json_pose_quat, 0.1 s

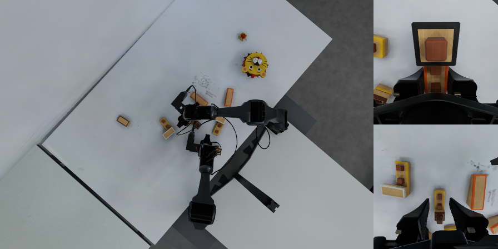R 348 -18 57, 2 4 -100, 2 -100 -4, 46. L 178 47 17, 0 0 -100, -52 86 0, 31. Camera 284 52 1340, 3 -3 -100, -75 -66 0
{"right": {"position": [0.348, -0.018, 0.057], "rotation": [0.020, -1.000, -0.012, -0.012], "gripper": 0.046}, "left": {"position": [0.178, 0.047, 0.017], "rotation": [0.001, 0.268, -0.963, -0.001], "gripper": 0.031}}

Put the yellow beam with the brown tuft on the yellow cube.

{"right": {"position": [0.346, -0.020, 0.034], "rotation": [0.002, -1.000, -0.004, 0.001], "gripper": 0.048}, "left": {"position": [0.177, 0.047, 0.017], "rotation": [0.001, 0.269, -0.963, -0.001], "gripper": 0.000}}
